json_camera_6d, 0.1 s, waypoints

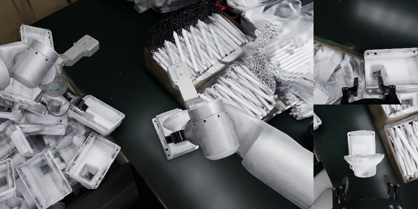R 73 66 763, -8 10 99, 93 -34 11, 71. L -226 -5 877, 7 29 96, 85 48 -20, 40. Camera 882, 0 -43 -90
{"right": {"position": [0.073, 0.066, 0.763], "rotation": [-0.352, -0.933, 0.067, 0.933, -0.345, 0.105], "gripper": 0.071}, "left": {"position": [-0.226, -0.005, 0.877], "rotation": [0.516, -0.829, 0.214, 0.854, 0.479, -0.203], "gripper": 0.040}}

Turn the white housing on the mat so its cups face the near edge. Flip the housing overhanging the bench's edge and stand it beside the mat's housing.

{"right": {"position": [0.071, 0.067, 0.774], "rotation": [-0.350, -0.935, 0.064, 0.933, -0.342, 0.114], "gripper": 0.071}, "left": {"position": [-0.225, -0.002, 0.892], "rotation": [0.509, -0.841, 0.185, 0.857, 0.475, -0.198], "gripper": 0.039}}
